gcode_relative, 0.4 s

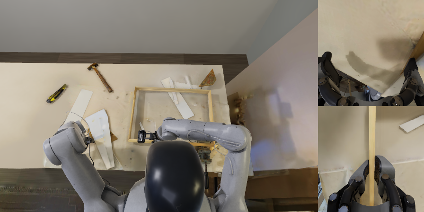R 346 79 50, -2 39 -92, 100 -2 -3, 9. L 306 507 12, -11 13 -99, 68 -71 -17, 121. Camera 40 21 1161, 44 2 -90, 3 -100 -1

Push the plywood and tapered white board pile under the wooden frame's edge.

T1 G91 G1 X0.0 Y0.0 Z0.0 A0.0 B0.0 C0.0 S0.0
T2 G91 G1 X19.1 Y-25.0 Z0.0 A-0.4 B0.0 C1.7 S120.6
